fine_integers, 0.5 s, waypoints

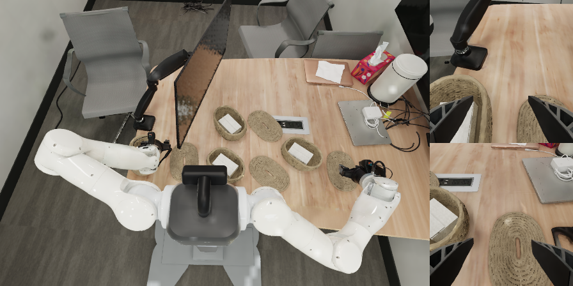R 275 -667 147, 71 0 -71, -1 -100 -1, 74. L 379 261 149, 71 6 -71, 8 -100 0, 74. Camera -160 -29 1204, 46 0 -89, 3 -100 1
27498,-66734,14682,-28997,207,-11974,7448,37871,26052,14942,-28707,-1194,-11939,7380

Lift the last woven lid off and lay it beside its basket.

done
